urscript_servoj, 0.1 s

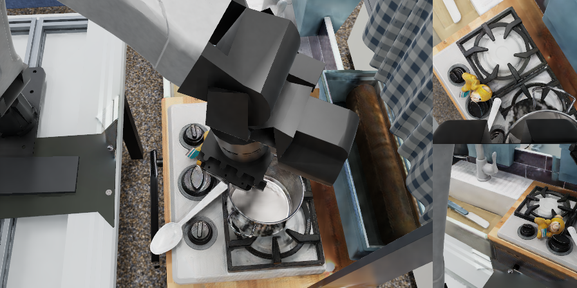R joints -28 110 89 -69 -18 -86, 319 -156 249, 13 28 -95, 85 -53 -4, 6. Camera 280 -356 745, 4 46 -89, 100 -8 1
servoj([-0.4820, 1.9266, 1.5486, -1.2076, -0.3104, -1.4944])
rq_move(233)

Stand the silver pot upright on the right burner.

servoj([-0.5212, 1.9756, 1.5645, -1.1700, -0.3425, -1.6153])
rq_move(255)
